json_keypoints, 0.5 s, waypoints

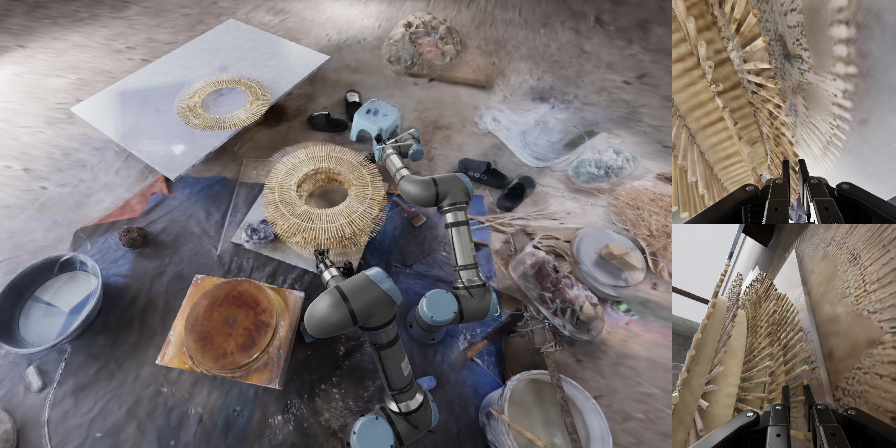R 632 -757 65, 60 69 -40, 8 -55 -83, 16. L 516 -223 71, 77 -47 -43, -15 52 -84, 11. Camera 73 271 1284, 31 -46 -83, -83 -55 -1
{"right": {"points": [559.4, -840.4, 112.9, 630.2, -747.5, 80.1, 633.0, -767.0, 50.3]}, "left": {"points": [423.7, -166.6, 123.0, 513.8, -215.0, 58.3, 518.4, -231.4, 84.6]}}

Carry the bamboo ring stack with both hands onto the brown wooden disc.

{"right": {"points": [569.8, -768.5, 295.9, 633.1, -673.3, 258.3, 636.1, -683.9, 241.6]}, "left": {"points": [366.6, -111.4, 301.5, 463.5, -153.5, 243.6, 467.0, -163.8, 260.4]}}
